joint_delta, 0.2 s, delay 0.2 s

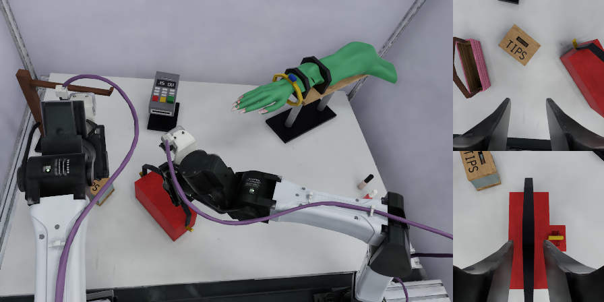R joints 67 110 97 -23 25 16, 264 160 197, 67 52 -53, 61 -79 1, 33. L joints 6 62 73 -55 3 0, 271 332 252, 70 5 -71, 8 -100 1, 40. Camera -118 200 859, 56 -21 -80, -11 -98 18

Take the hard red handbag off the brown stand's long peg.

R492518514523490491501 L500500500500500500501
